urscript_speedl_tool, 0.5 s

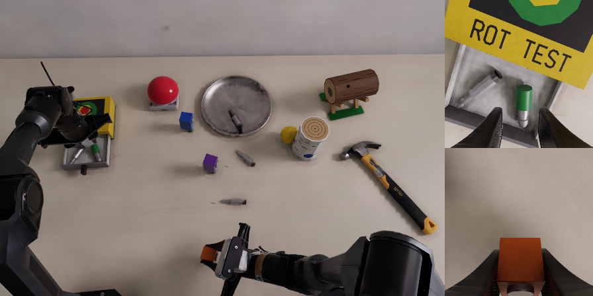R -33 823 120, -80 55 24, 29 0 96, 28. L -347 797 397, -5 99 10, 91 0 41, 29. Camera 876, 0 90 43, 100 0 0

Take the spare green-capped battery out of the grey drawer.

speedl(in_tool([0.008, -0.003, -0.006, 0.00, 0.00, -0.01]), a=5) # right
rq_move(212) # right
speedl(in_tool([0.000, 0.001, 0.000, 0.00, 0.00, 0.00]), a=5) # left
rq_move(179) # left
